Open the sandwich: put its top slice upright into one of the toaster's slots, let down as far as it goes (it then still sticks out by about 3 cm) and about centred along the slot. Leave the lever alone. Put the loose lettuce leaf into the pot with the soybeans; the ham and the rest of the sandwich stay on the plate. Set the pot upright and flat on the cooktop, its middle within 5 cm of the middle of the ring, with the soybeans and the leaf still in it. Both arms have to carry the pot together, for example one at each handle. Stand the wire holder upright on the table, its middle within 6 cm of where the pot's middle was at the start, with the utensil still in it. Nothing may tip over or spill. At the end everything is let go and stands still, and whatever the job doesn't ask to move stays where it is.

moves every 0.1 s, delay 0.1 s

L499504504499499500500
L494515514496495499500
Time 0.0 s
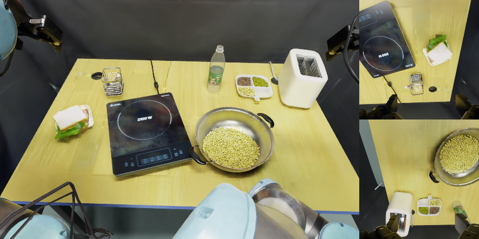C548 R599577368502588547400501504088 L418576376501587549400498505088

L485533528492489499500
L473556543487482497500
L458581555483476496500
L441606560479470495500
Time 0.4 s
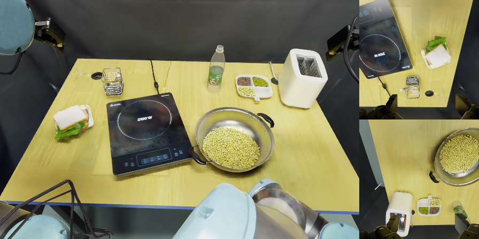C548 R599577368502588547400501504088 L414584383497591542400499495088

L449589547483475495500
L436605543482472494500
L425619533481470493500
L438597523485476494500
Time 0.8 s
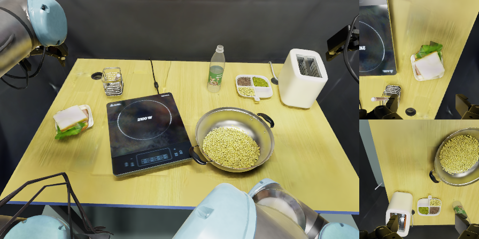C548 R599577368502588547400501504088 L400608396493596526404501472088

L429611515483473493500
L425617504483472492500
L440593500486478493500
L440595492487477493500
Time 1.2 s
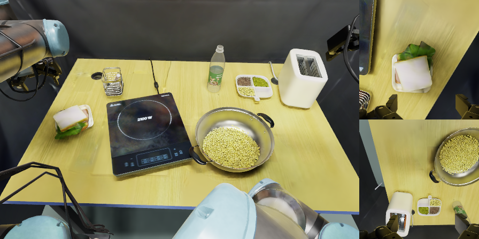C548 R599577368502588547400501504088 L383635399495599511413501451087

L447586487488480494500
L457572487491483495500
L470551489493488496500
L481532493496493497500
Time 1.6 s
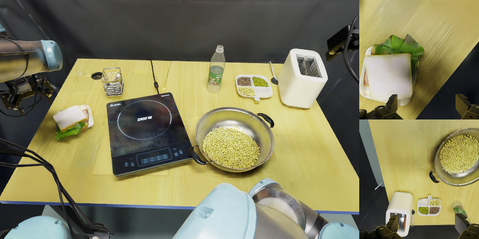C548 R599577368502588547400501504088 L371654397499600501421500438087

L490517496498496498500
L495508498
L498504499
hold
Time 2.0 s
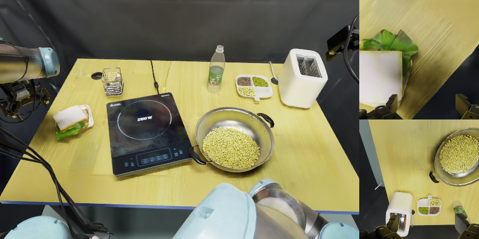C548 R599577368502588547400501504088 L369658396500600500423500436087

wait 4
L499505499
L497511498
L496516498
L495520497
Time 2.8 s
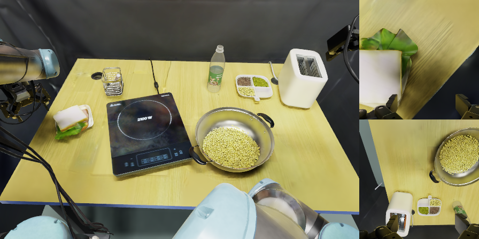C548 R599577368502588547400501504088 L369660395501600500424500435087

L495521497
L494522497
L494523496500501500500
L494523496
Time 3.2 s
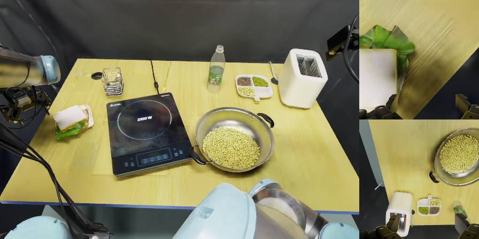C548 R599577368502588547400501504088 L367665395501600500424500435087

L494523496
L495523497
L496523498
L498524499
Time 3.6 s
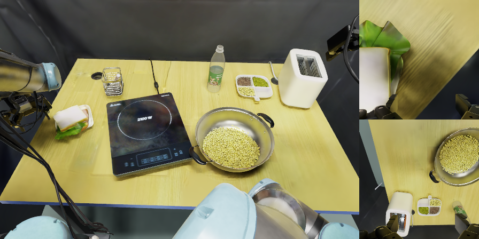C548 R599577368502588547400501504088 L366671394501600500423500436087

L501523501
L503521503
L508515507
L512509510
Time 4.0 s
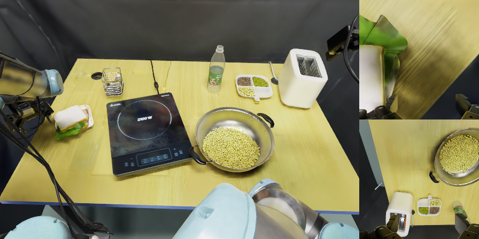C548 R599577368502588547400501504088 L366676394501600500423500436087

L515505513
L517502515
L518499517
L518498518
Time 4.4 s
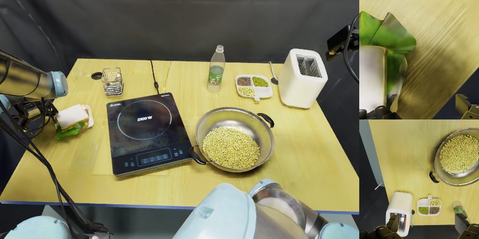C548 R599577368502588547400501504088 L370677397501600500423500436087

L514498514
L510498510
L505493505
L501488502
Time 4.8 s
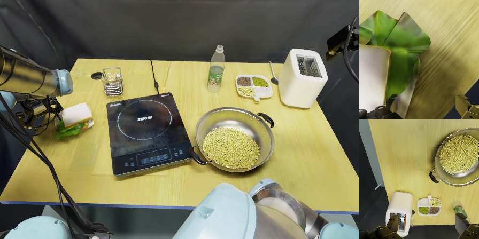C548 R599577368502588547400501504088 L373677400501600500423500436087

L499484498
L498480495502500499500
L498480491504499497500
L498481487505497495500
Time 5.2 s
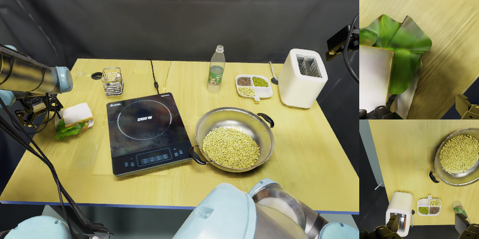C548 R599577368502588547400501504088 L373673399501600500423501436087

L499483484506496494500
L499484483507496493500
L500484482508496493500
L500484482508496493500
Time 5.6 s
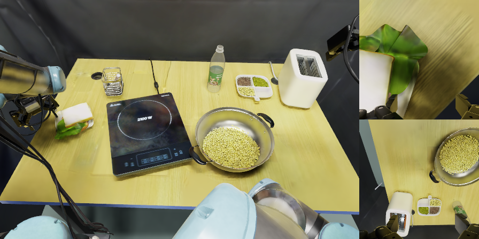C548 R599577368502588547400501504088 L373669395507600506426509433087

L500484481508495493500
L500484481508495492500
L500484481508495492500
L500484482508495492500
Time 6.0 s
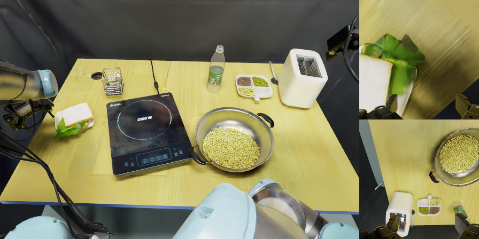C548 R599577368502588547400501504088 L373665391513598513430518431087

L501484482508495492500
L501484482508495493500
L501485481508495493500
L500485481508495493500
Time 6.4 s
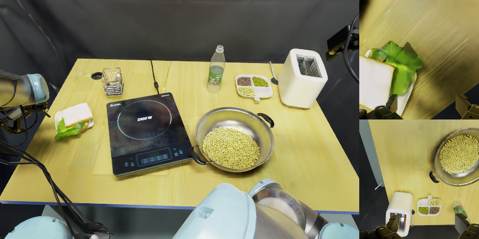C548 R599577368502588547400501504088 L374662387518597519434526430087

L500485481508495493500
L500484481508495492500
L500488486506497494500
L500491490504498496500
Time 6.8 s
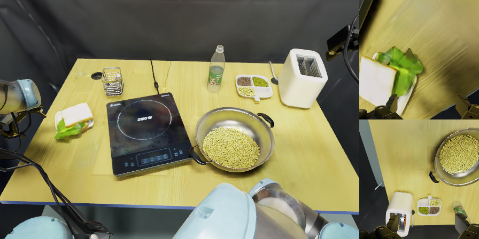C548 R599577368502588547400501504088 L374658383523594526439535429087

L499495494503499498500
L499497496
L499498498
L499499498
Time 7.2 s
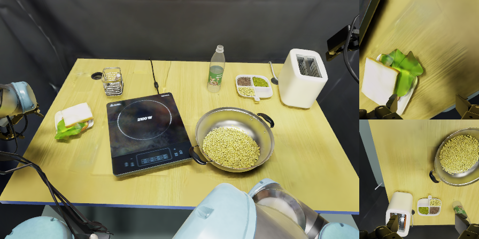C548 R599577368502588547400501504088 L374657382525593528440537429087

hold
hold
hold
hold
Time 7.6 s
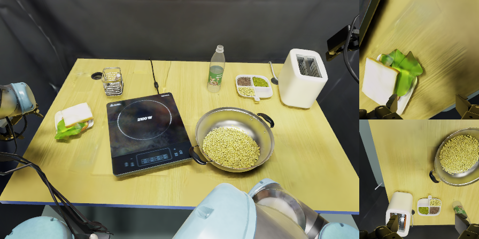C548 R599577368502588547400501504088 L374657382524593529440538430087

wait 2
R499499503
R496498512500499502500
R491496526500498504500
R484494544500497508500
R473495564500496511500
R458497583499495514500
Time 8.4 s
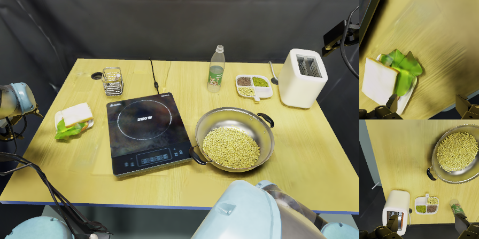C548 R596576377496588547400495501088 L374657381524593529440538430087

R440503601498494516500
R417512615496493518500
R428513592497494515500
R406523597495494516500
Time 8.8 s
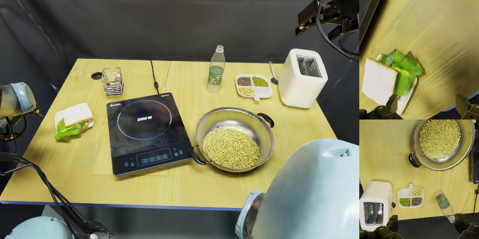C548 R582577399484588545401483497088 L374657382524593529440538430087

R427519569496496511500
R398531579494495513500
R419525558495496510500
R384540568492494512500
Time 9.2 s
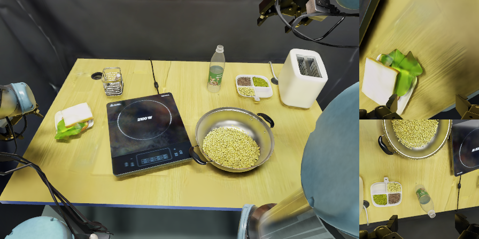C548 R562582418473587541404473494088 L374657382524593529440538430087

R408533550493496509500
R369549555491494511500
R396540540493496508500
R357558539490494510500
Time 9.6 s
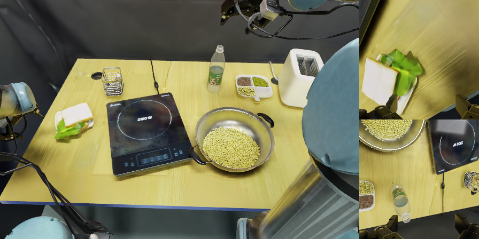C548 R536592431464587534407464492088 L374657382524593529440538430087

R387547526492496508500
R349566520488495509500
R382552512491496507500
R348571501488495507500
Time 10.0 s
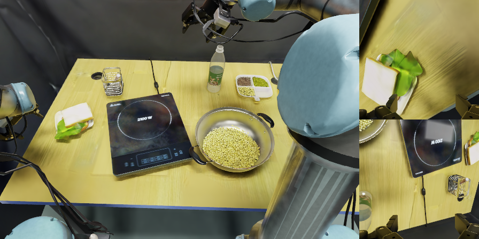C548 R505605438456586525410457492088 L374657382524593529440538430087

R383556497491496505500
R353574482488495506500
R387558483491496504500
R363573467489495505500
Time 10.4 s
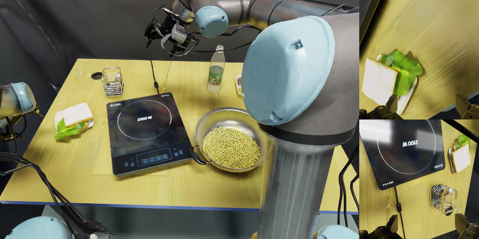C548 R473620436451586516413452492088 L374657382524593529440538430087

R396557472491496503500
R378570457489496503500
R409553465492497502500
R397563453491496502500
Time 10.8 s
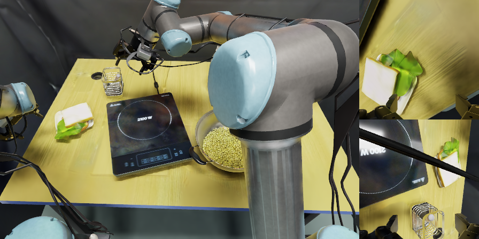C548 R446635428448585507414449493088 L374657382524593529440538430087

R396566446491496502500
R418553455493497501500
R425550455493497501500
R445538464494498501500
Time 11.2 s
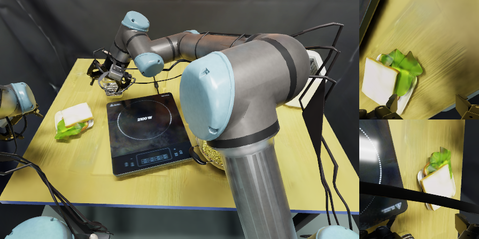C548 R424649417447585500415447494088 L374657382524593529440538430087

R462526474496499500500
R477517484
R487509491
R494505496
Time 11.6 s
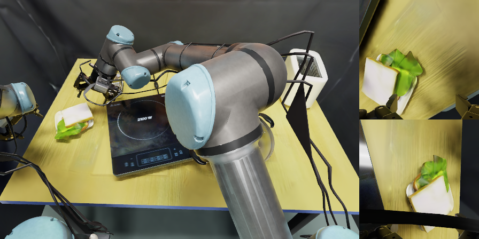C548 R415655411447585497415447495088 L374657382524593529440538430087

R497503498
R499502499
hold
hold
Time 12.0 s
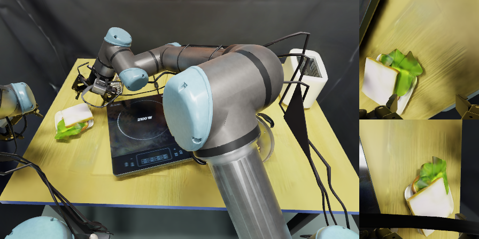C548 R414656411447585497415447496088 L374657382524593529440538430087

hold
hold
R499505499499494499464
R497510498498488498464
R495515496497482497464
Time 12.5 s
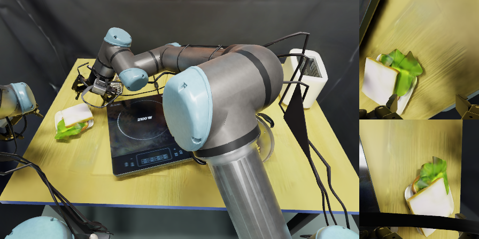C548 R414656410448585495415448494088 L374657382524593529440538430087

R494518496496478497490
R494520495496476497476
R493521494496476497491
R493521494496476496500
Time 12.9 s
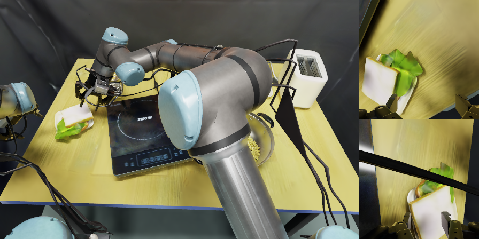C548 R413661409452586483416450480052 L374657382524593529440538430087

R493522494496476496500
R493521493496479497500
R493520493497482497500
R493518493497487498500
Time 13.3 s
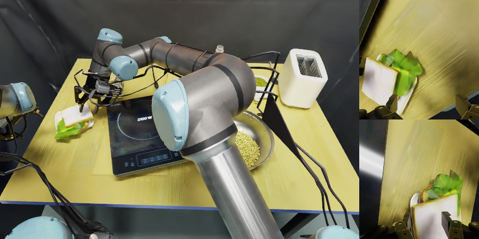C548 R411666408459587472420451466052 L374657382524593529440538430087

R493517493498491499500
R493516494499495499500
R493516494
R494512495
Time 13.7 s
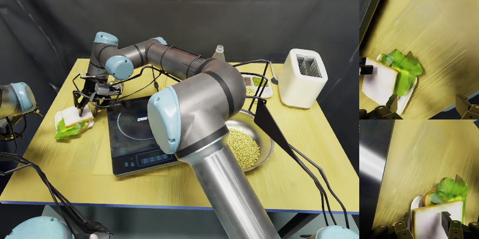C548 R410670406462587468422452461052 L374657382524593529440538430087

R496508497
R499503499500500500492
R501499501500500500492
R503493502500500500460
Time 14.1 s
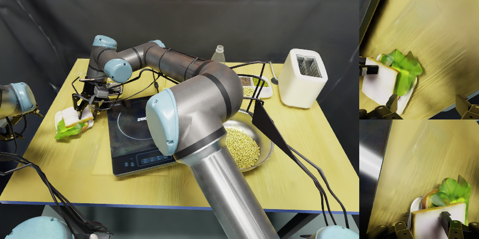C548 R409672406462587468422452461050 L374657382524593529440538430087

R503488503500500500460
R502483503500500500460
R499477503500500500460
R497475502500500500465
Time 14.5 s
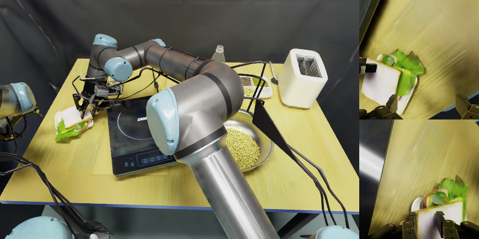C548 R409670406462587468422452461028 L374657382524593529440538430087

R496475501500500500473
R495475500500500500476
R493474498500500501478
R492475497500500501480
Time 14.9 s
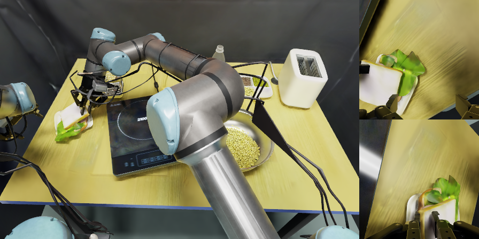C548 R408664407463587468422452461019 L374657382524593529440538430087

R490475497500500501481
R489476496500500500483
R487477495500500500485
R486478494500500500486
